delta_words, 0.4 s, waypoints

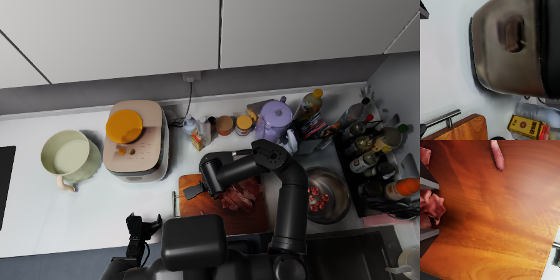R -4 1274 267, 0 100 0, -39 0 92, 47. L -292 1231 162, 3 57 82, 100 1 -5, 107. Camera 1342, -1 93 38, 100 1 0

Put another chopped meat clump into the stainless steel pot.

R left 1 down 27 near 1 ccw 3 open 1
